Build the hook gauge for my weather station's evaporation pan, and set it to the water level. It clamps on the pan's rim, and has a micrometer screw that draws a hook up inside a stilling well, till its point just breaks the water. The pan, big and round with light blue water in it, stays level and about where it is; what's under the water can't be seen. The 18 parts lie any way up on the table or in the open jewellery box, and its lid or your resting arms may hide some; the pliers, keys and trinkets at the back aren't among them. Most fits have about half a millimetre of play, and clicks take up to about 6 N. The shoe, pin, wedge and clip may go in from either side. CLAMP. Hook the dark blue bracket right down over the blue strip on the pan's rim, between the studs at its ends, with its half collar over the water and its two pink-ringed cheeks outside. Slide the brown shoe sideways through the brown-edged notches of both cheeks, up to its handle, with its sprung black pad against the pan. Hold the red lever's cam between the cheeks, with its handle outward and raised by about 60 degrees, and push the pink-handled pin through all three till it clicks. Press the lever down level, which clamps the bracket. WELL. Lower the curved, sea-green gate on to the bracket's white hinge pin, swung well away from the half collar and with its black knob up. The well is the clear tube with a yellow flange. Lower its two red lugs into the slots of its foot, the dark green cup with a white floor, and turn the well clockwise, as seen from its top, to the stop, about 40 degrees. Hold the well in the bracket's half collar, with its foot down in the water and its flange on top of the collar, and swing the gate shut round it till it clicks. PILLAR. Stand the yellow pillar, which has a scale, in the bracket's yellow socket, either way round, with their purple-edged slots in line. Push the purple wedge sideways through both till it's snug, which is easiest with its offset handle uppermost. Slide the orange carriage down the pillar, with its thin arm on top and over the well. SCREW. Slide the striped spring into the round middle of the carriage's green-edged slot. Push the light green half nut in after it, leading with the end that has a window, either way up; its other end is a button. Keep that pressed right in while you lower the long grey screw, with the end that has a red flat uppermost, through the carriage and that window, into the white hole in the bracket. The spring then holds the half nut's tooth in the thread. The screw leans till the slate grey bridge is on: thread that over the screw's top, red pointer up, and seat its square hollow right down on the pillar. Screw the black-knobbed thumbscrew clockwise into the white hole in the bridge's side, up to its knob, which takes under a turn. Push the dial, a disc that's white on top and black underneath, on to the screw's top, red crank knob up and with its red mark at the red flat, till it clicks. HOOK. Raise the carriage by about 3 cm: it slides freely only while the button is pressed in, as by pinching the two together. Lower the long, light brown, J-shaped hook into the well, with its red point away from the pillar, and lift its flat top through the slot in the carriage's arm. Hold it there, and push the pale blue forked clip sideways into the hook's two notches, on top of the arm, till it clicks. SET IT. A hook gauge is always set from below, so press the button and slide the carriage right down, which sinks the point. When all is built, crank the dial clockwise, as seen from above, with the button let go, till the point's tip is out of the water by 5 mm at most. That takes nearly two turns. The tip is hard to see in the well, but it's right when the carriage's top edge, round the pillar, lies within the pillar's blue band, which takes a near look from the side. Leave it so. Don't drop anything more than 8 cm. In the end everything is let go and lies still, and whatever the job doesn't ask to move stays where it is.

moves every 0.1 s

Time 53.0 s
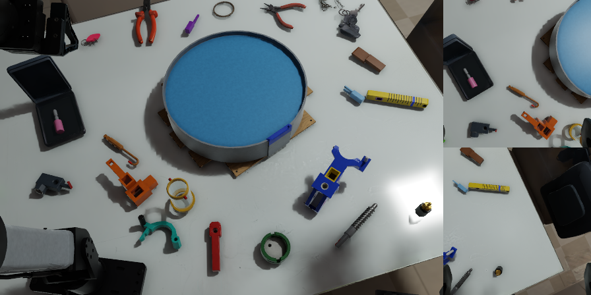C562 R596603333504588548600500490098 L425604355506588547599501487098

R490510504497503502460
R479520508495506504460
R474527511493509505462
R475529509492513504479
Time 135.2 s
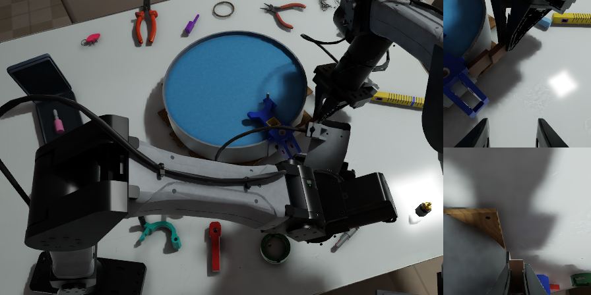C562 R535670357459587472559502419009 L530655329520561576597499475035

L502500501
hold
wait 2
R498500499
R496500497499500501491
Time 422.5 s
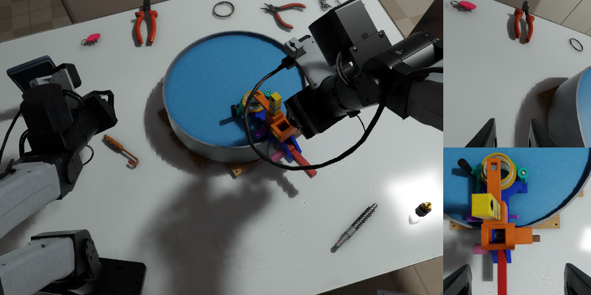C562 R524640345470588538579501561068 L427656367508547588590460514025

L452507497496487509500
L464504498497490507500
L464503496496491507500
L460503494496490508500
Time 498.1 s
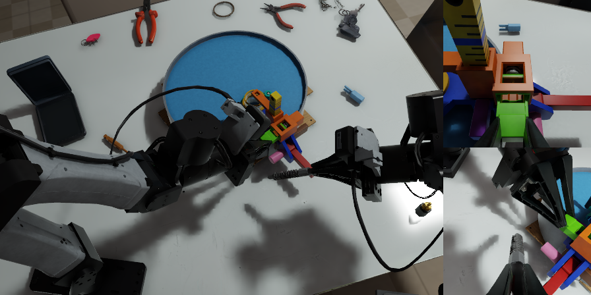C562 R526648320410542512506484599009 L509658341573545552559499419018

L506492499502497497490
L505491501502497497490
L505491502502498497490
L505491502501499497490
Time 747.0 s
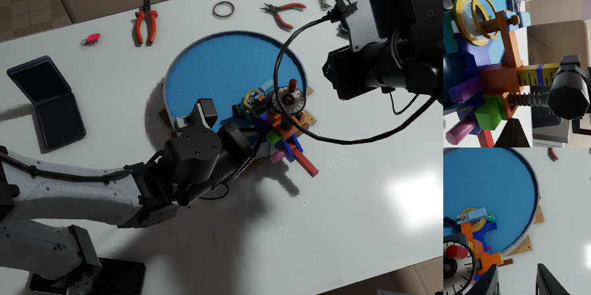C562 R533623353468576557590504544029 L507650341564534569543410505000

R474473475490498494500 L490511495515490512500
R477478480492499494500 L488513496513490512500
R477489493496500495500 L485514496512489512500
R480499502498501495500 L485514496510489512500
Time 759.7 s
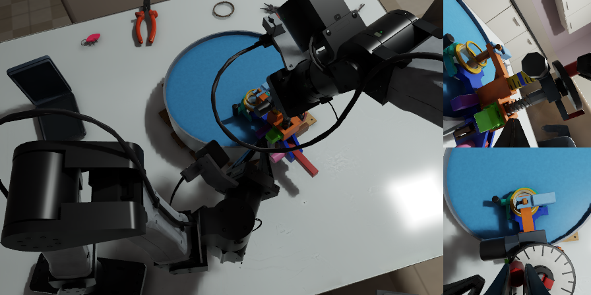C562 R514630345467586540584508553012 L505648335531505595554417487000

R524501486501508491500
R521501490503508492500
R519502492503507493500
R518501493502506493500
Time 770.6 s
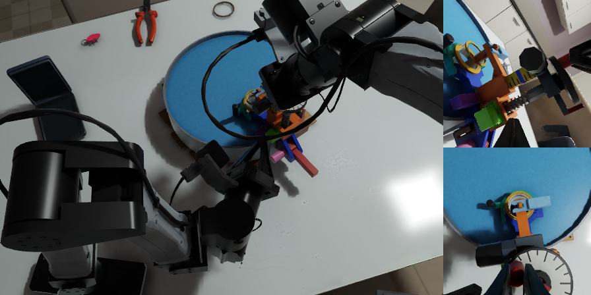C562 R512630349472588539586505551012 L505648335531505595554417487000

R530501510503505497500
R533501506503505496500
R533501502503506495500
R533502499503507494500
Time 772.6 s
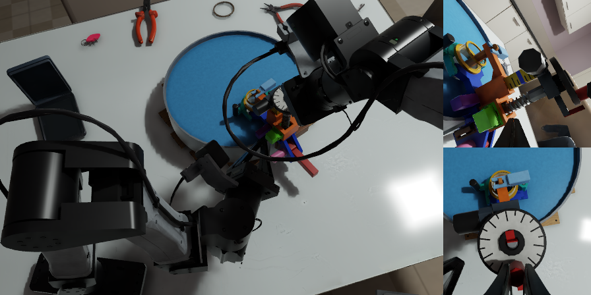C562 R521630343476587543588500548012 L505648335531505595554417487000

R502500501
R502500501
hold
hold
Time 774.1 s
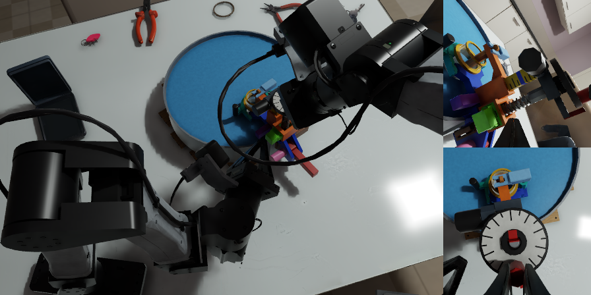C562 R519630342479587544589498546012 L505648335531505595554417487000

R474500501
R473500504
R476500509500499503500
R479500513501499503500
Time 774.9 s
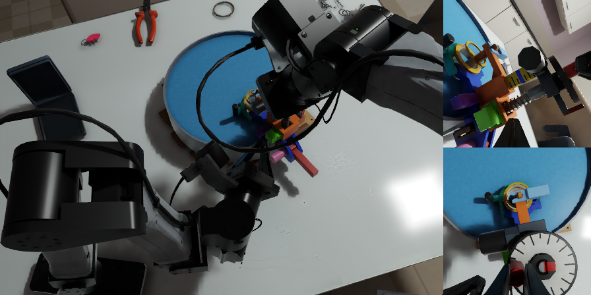C562 R512630346477588542589501546012 L505648335531505595554417487000

R501500522
R503500520
R506500520503500499500
R508500519504500498500
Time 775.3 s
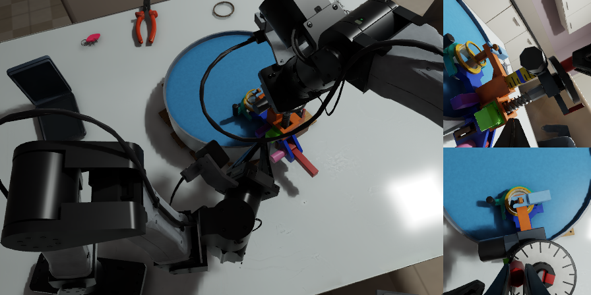C562 R512630347474588539588505548012 L505648335531505595554417487000

R511500519504501497500
R513501519504502497500
R515501519505502496500
R515501518505503496500
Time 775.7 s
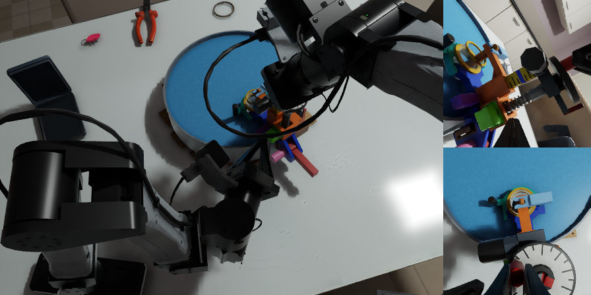C562 R513630348471588537586507550012 L505648335531505595554417487000

R514501518505504495500
R514501518506505495500
R514501518506505495500
R514501518506505495500
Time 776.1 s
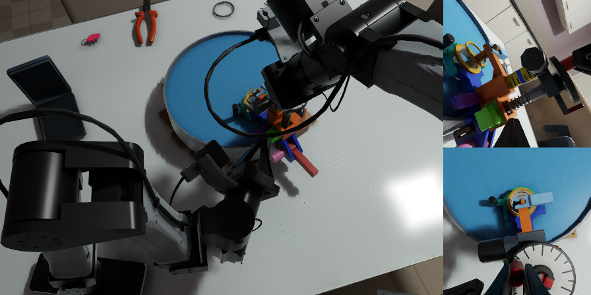C562 R513630348471588537586507551012 L505648335531505595554417487000

R514501518506505495500
R514501516505505495500
R513501511504504495500
R509500505502502495500
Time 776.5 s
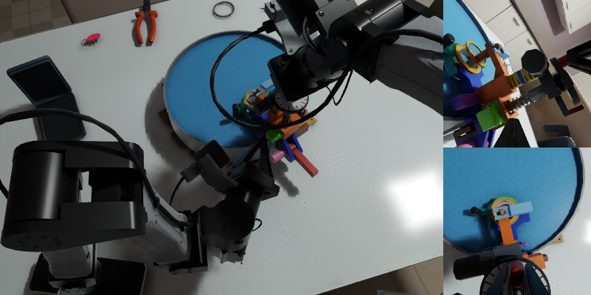C562 R516630353475587542588502547012 L505648335531505595554417487000

hold
R497500498
R496500497
R495500497
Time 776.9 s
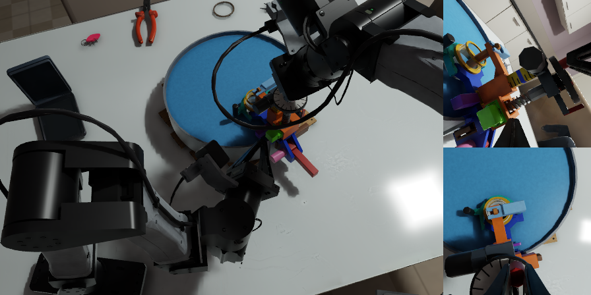C562 R517630353477587543589500546012 L505648335531505595554417487000

R495500497
R496500497
R495499498
R496500498
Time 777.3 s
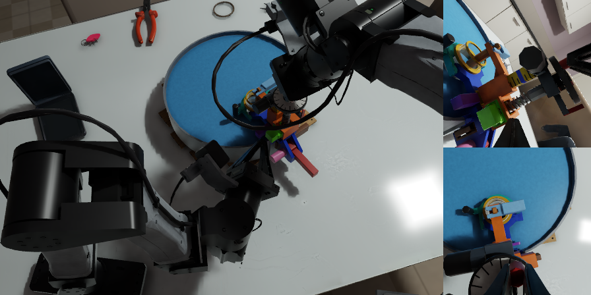C562 R518630353478587543589499547012 L505648335531505595554417487000

R495500498
R495500498
R495500498
R495500499
R496500499
R501500498
R507500496
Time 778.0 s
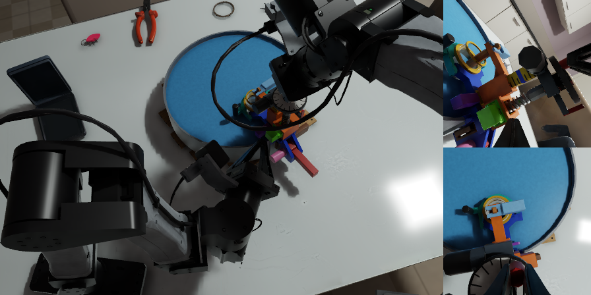C562 R517630353478588543588499547012 L505648335531505595554417487000

R510500492
R514500489
R515501485
R513501481
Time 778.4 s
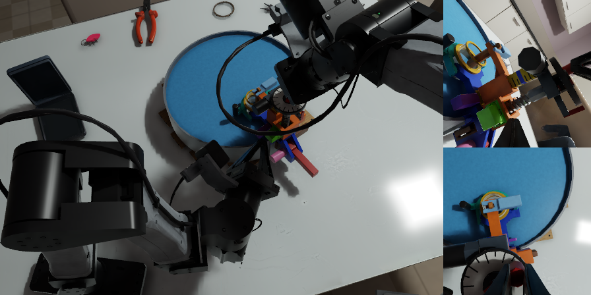C562 R520630352478587544588498548012 L505648335531505595554417487000

R509501479
R507501477498501503500
R503501475498501503500
R500501474498501503500
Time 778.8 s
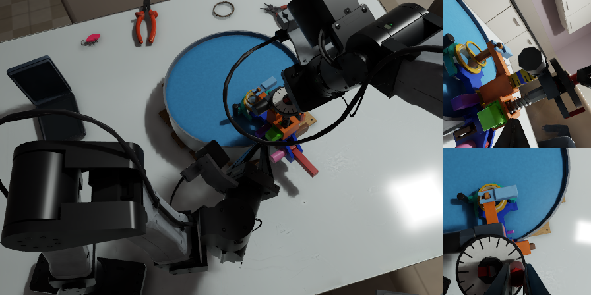C562 R522630349479587545588497547012 L505648335531505595554417487000

R495501474498500502500
R491501474497500503500
R487501476496500504500
R484501476495499505500
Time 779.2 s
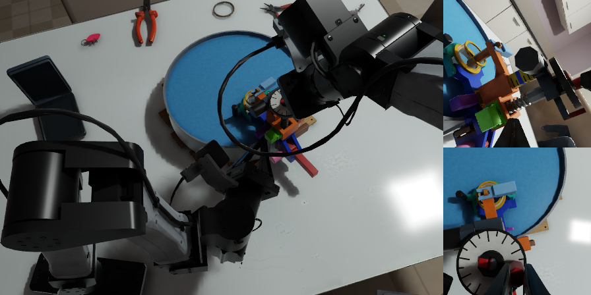C562 R521630347483586548590493544012 L505648335531505595554417487000

R480501479495498506500
R475501481495496506500
R476501481494495507500
R473501484494494507500
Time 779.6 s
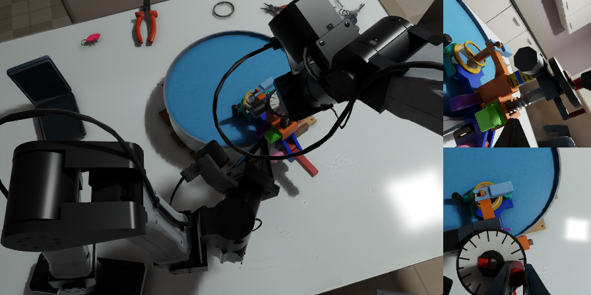C562 R521630347487586550591490541012 L505648335531505595554417487000

R471501485493493508500
R469501487493493509500
R469501488493493510500
R469502489493493510500
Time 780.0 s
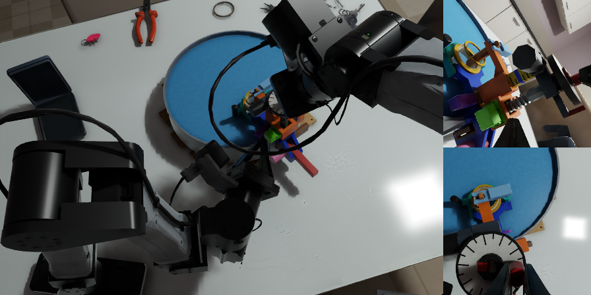C562 R520630348489586550591489540012 L505648335531505595554417487000

R469502491493492510500
R469502489493492510500
R471502486493492510500
R473502484493492510500
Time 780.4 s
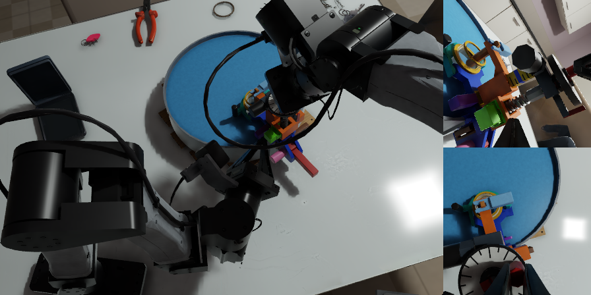C562 R518630350489586550591489539012 L505648335531505595554417487000

R474502483493492510500
R474502483493492510500
R475502483493492510500
R475502483493492510500
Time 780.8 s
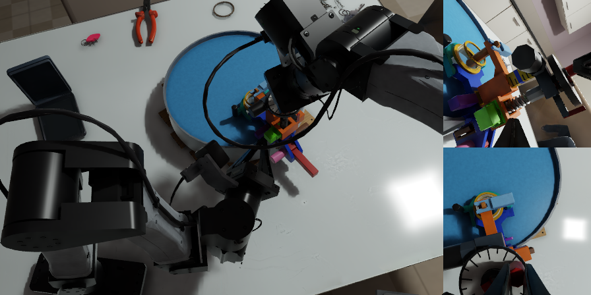C562 R518630350489586550591489540012 L505648335531505595554417487000

R476502483493492510500
R478502483493492510500
R479502483492493509500
R480502482492493509500
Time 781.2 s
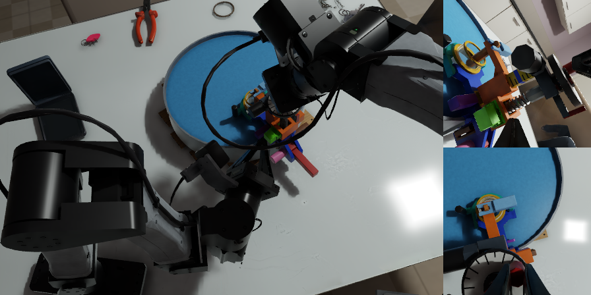C562 R517630350488585551591489540012 L505648335531505595554417487000

R480502482492493509500
R480502482492493509500
R480502482492493509500
R480502482492493509500
R480502482492493509500
R481502483492493509500
R481502483492493509500
R481502483492493509500
R481502483492493509500
R500500500500500500500
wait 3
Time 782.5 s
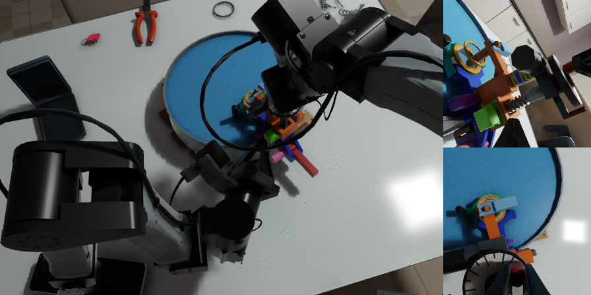C562 R517630350488585551591488540012 L505648335531505595554417487000

hold
hold
R500500500500500500500
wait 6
R499501503497497504500
R497501506494495507500
R497501506494494507500
R497501504495495506500
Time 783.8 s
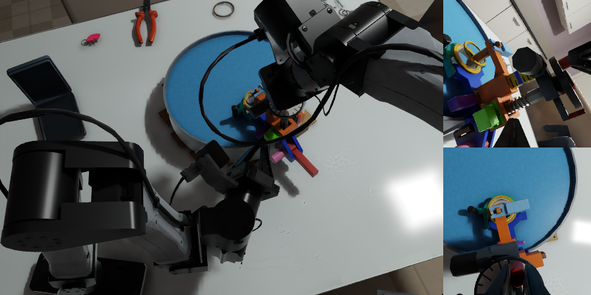C562 R514630350481586546589495545012 L505648335531505595554417487000

R499500504496497504500
R500500503497499503500
R501500502
R504500503
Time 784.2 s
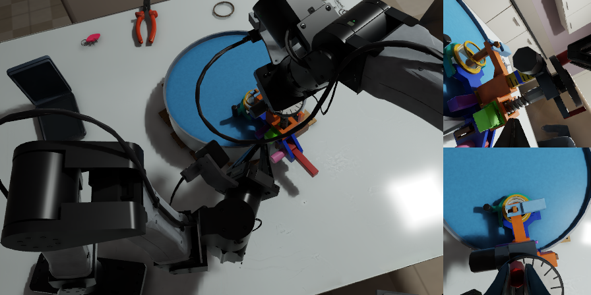C562 R511630349476587542587500549012 L505648335531505595554417487000

R506500506500503499500
R507500506501504499500
R507500507501504499500
R507500507501504499500
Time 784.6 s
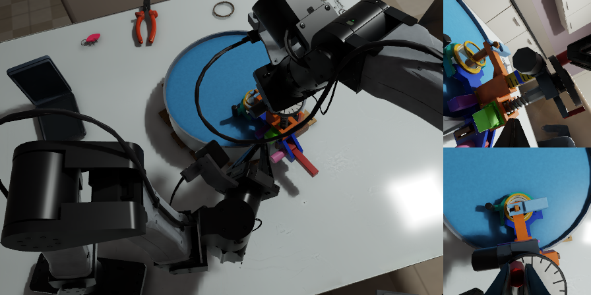C562 R511630349475588542587501549012 L505648335531505595554417487000

R508500507501504499500
R508500507502504499500
R507500507502503499500
R506500505501503499500
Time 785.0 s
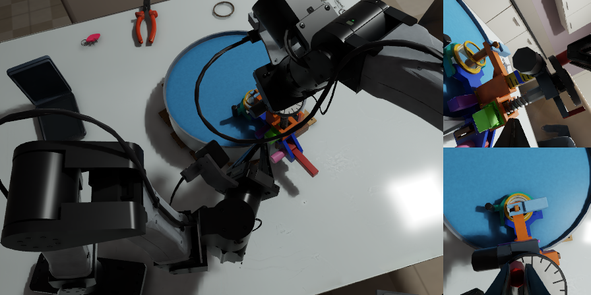C562 R511630349475588542587501549012 L505648335531505595554417487000

R505500504
R504500504
R504500504
R504500503
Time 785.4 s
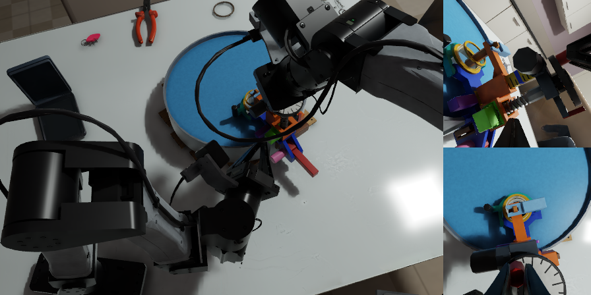C562 R511631349476587542588501548012 L505648335531505595554417487000

R503500503
R503500502
R502500501
R502500501
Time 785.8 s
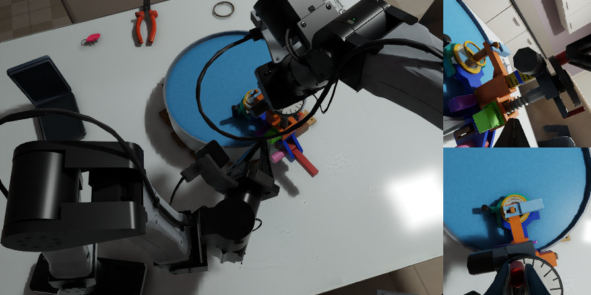C562 R512631350476587542588501547012 L505648335531505595554417487000

hold
R504500504
R507500508
R511500508
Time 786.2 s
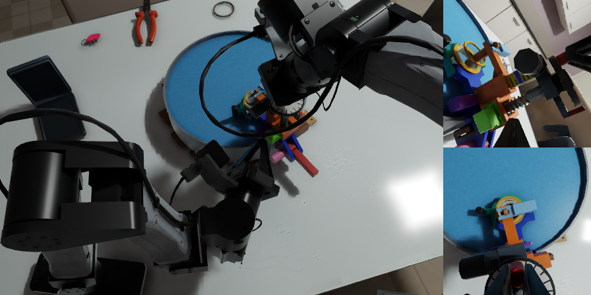C562 R514631351477587543589501546012 L505648335531505595554417487000

R511500506
R512500502
R515500499
R517500495
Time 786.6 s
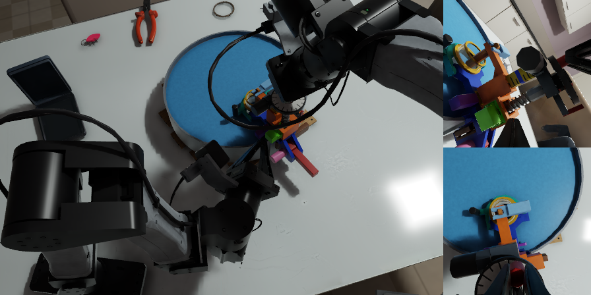C562 R516631353476587542589502546012 L505648335531505595554417487000

R518500491
R516500486
R514500482
R512500480
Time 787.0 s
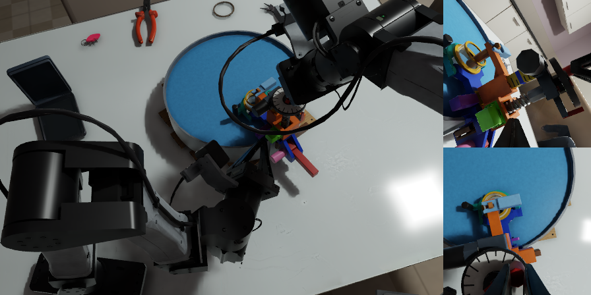C562 R520631351477587543589501545012 L505648335531505595554417487000

R509500477
R504500476
R500500475
R496500476
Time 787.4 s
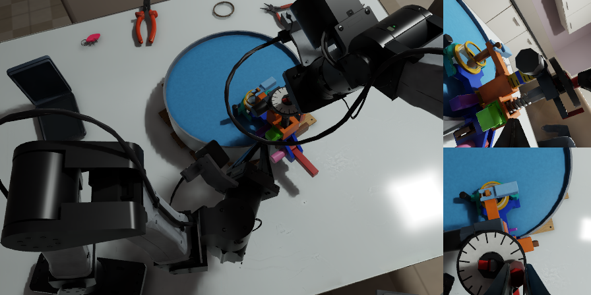C562 R522631348477587544589500545012 L505648335531505595554417487000

R492500476
R489500477
R488500478498497501500
R487500478498496501500
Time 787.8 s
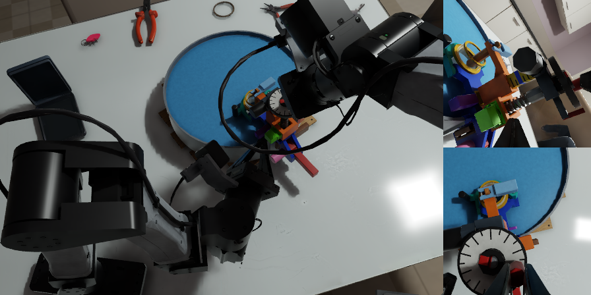C562 R521630347481586547590497543012 L505648335531505595554417487000

R485500479497496502500
R483500480497495503500
R481500480496495503500
R480500481496494503500
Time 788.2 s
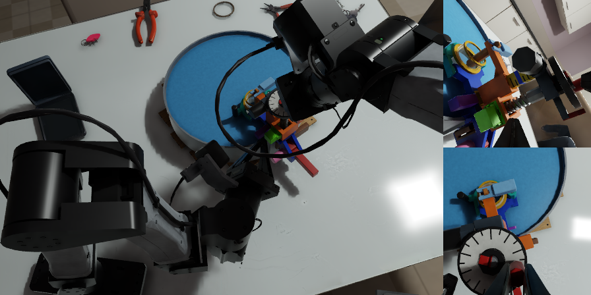C562 R520630346483586548591495541012 L505648335531505595554417487000

R480500481496493504500
R480500481496492504500
R480500481495492504500
R480500481495492504500
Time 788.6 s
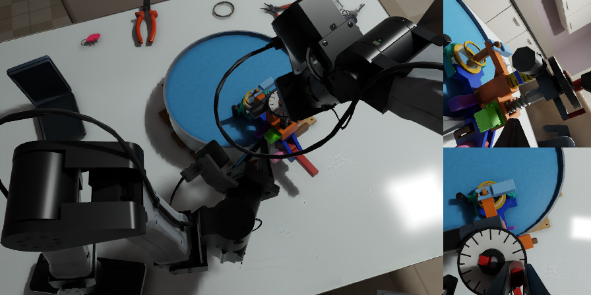C562 R520630346484586549592494540012 L505648335531505595554417487000

R480500481495492504500
R480500481495492504500
R481500483495492505500
R482501485495493505500
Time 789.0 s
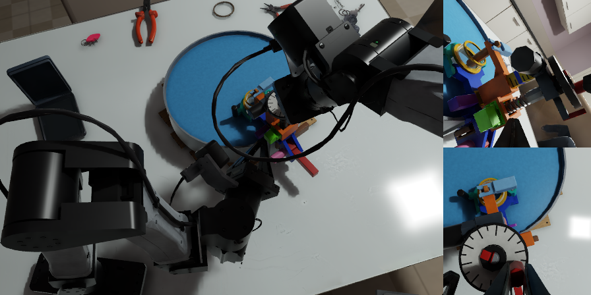C562 R520630345485586548591493540012 L505648335531505595554417487000

R483501486496493506500
R483501487496493506500
R484501488496493506500
R484501488496493506500
R484501488495494506500
R484501488495494506500
R484501488496494506500
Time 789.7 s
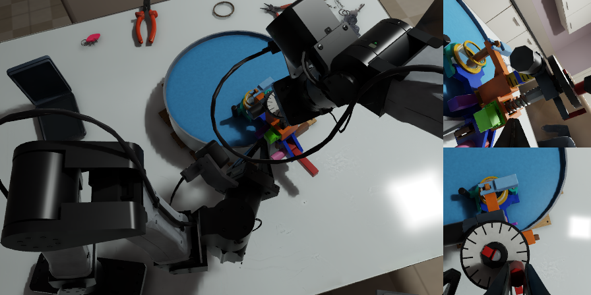C562 R520630344485586548591493541012 L505648335531505595554417487000

R484501489496494506500
R485501489496494506500
R485501489496494506500
R485501489496494506500
R485501489496494506500
R485501489496494506500
R486501490496494506500
R486501490496494506500
R486501490496494506500
R486501490496494506500
R486501490496494506500
R486501490495494506500
R489501491495494506500
R493501492496494506500
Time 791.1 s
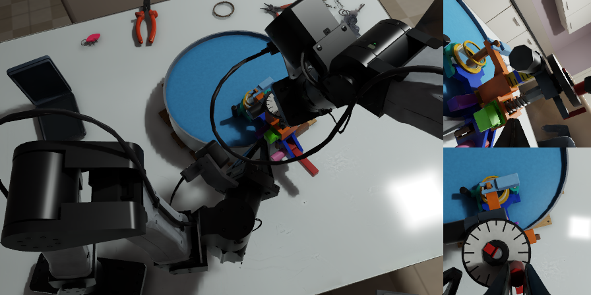C562 R519630344485586548591492542012 L505648335531505595554417487000

R496501494496494506500
R500501495496495506500
R500501495496495506500
R502501496496497506500
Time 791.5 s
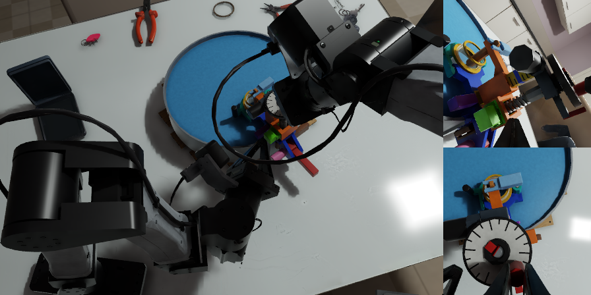C562 R519630344483587546589494545012 L505648335531505595554417487000

R505501497497498506500
R506501498497499505500
R508501501498499504500
R510501504498500504500
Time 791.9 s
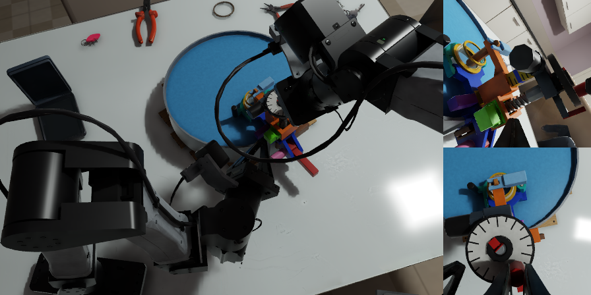C562 R519630344480587544588497547012 L505648335531505595554417487000

R511501506499501503500
R510501505
R509501504
R509501504500502502500
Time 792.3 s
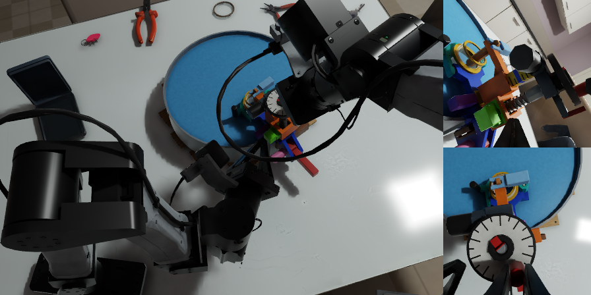C562 R519630344478588543587498549012 L505648335531505595554417487000

R509501504500502502500
R508501504
R507501503
R506501502
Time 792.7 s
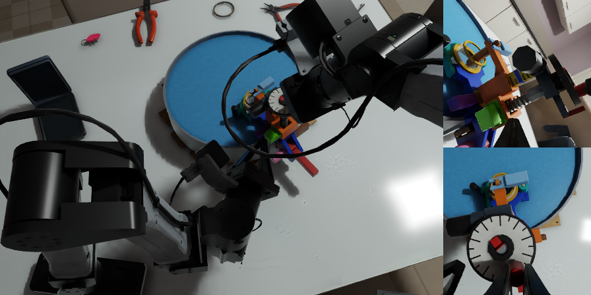C562 R520630344476587542588501548012 L505648335531505595554417487000

R505501502
R505501502
R505501502
R504501502
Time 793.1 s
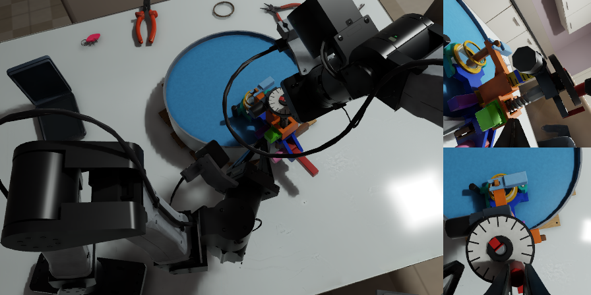C562 R520630344475587543588501548012 L505648335531505595554417487000

R504501501
R504500501
R503500501
R503500500
R503500501
R503500500
R502500500
R502500500
R502500500
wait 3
R499500496
R497500491
R492500489
